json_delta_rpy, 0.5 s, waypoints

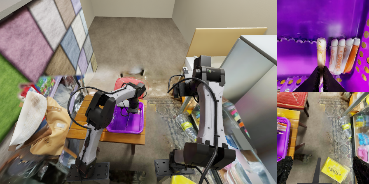R 275 -275 307, 43 0 -90, -1 -100 -1, 94. L 342 -17 35, -1 1 -100, 99 -17 -1, 7. Camera -125 -19 810, 64 -4 -76, -5 -100 1

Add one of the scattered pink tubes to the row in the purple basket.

{"right": {"position": {"x": -0.1, "y": 0.0, "z": 0.0}}, "left": {"position": {"x": 1.0, "y": -1.8, "z": 2.7}, "rotation": {"roll": 0.0, "pitch": -0.1, "yaw": -0.5}, "grip": 0.01}}
